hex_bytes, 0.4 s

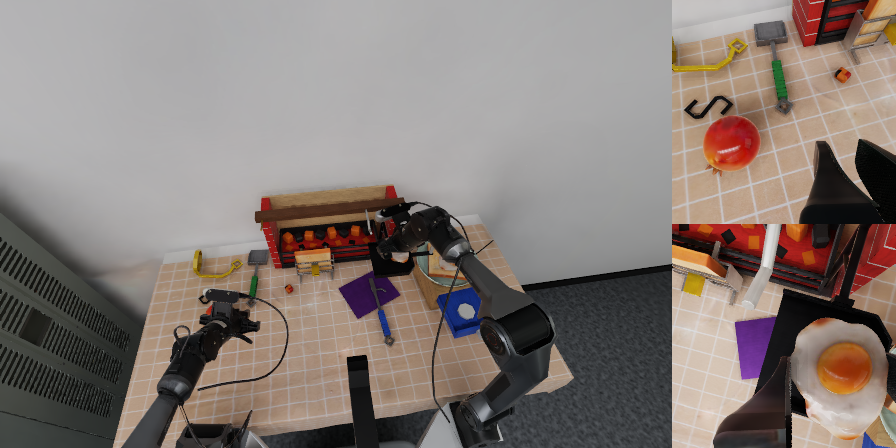R 138 718 524, -19 91 37, 91 3 41, 69. L -272 784 369, 9 74 67, 99 1 -15, 23. Camera 939, -2 76 65, 100 3 0

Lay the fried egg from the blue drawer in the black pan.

8187EF81380080080059F800800800800800800C0A
